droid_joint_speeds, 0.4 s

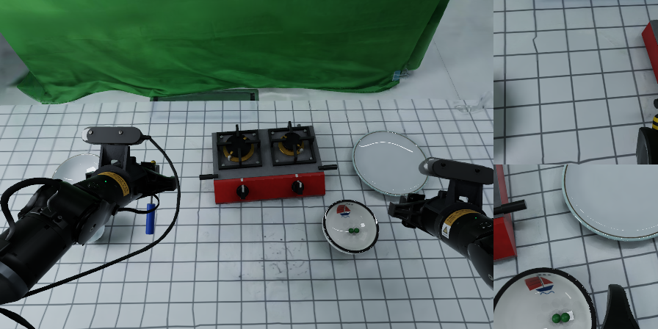R joints 11 69 -40 -23 26 33, 303 -276 160, 60 -6 -80, -14 -99 -3, 36. L joints -19 79 -51 15 26 -26, 357 194 171, 64 -12 -76, -10 -99 8, 8. Camera 89 18 676, 49 1 -87, 1 -100 0

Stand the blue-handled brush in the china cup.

[-0.92, -0.96, 0.45, 0.88, 0.15, -1.43, 0.62, 0.84, -0.31, 0.64, 0.47, -1.47, 0.19, 1.00]
